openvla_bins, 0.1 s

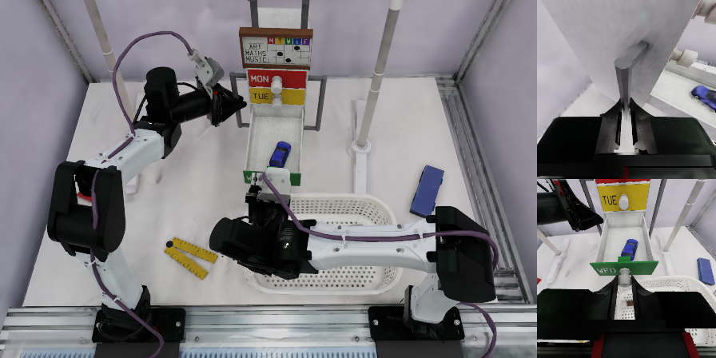R 6 18 820, 8 -78 61, 100 8 -3, 23. L -68 -185 936, 87 -37 33, 49 76 -43, 12. Camera 944, -2 -51 -86

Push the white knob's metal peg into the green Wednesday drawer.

128 128 128 128 128 128 0 128 128 128 128 128 128 0
